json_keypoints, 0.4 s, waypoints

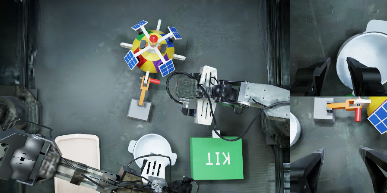R 57 -99 134, 5 54 -84, 99 -14 -4, 59. L -169 2 37, 11 1 -99, 98 -19 11, 32. Camera -2 2 907, 8 1 -100, 0 -100 -1
{"right": {"points": [51.7, -163.5, 234.6, 18.0, -93.4, 135.0, 96.3, -104.5, 132.1]}, "left": {"points": [-182.0, 0.9, 156.6, -143.5, -2.8, 40.1, -194.1, 7.2, 34.6]}}

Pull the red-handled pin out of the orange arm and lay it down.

{"right": {"points": [51.7, -163.6, 234.5, 18.0, -93.3, 135.1, 96.3, -104.4, 132.2]}, "left": {"points": [-181.0, 0.8, 161.8, -142.5, -4.9, 45.2, -194.2, 5.7, 39.7]}}
